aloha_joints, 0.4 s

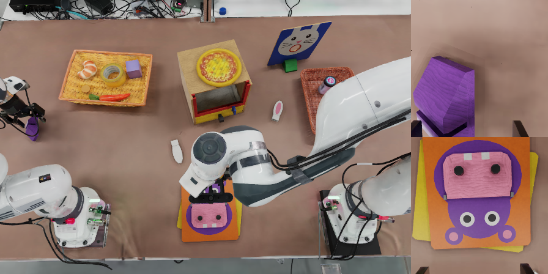R joints 13 19 72 -124 -24 127 -80, 62 17 203, 0 0 -100, -3 100 0, 84. L joints 18 13 14 -139 -1 142 19, 344 776 58, -20 -7 -98, 26 -97 2, 84. Camera -98 23 1034, 35 0 -94, -1 -100 -1
[0.319, 0.235, 0.249, -2.433, -0.023, 2.474, 0.338, 1.00, 0.234, 0.323, 1.249, -2.164, -0.426, 2.221, -1.402, 0.99]

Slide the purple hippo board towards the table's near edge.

[0.299, 0.143, 0.260, -2.449, 0.013, 2.402, 0.285, 1.00, 0.234, 0.323, 1.249, -2.164, -0.426, 2.221, -1.402, 1.00]
